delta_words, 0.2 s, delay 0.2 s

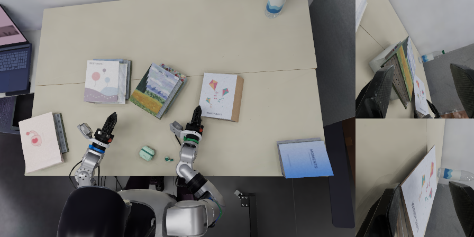R -43 829 186, 20 35 91, 8 -94 35, 48. L -337 736 162, 42 3 91, 36 -92 -14, 59. Camera 870, -15 97 19, 99 15 0

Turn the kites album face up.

R right 1 up 2 away 2 tipaway 0 close 48 L right 0 open 1
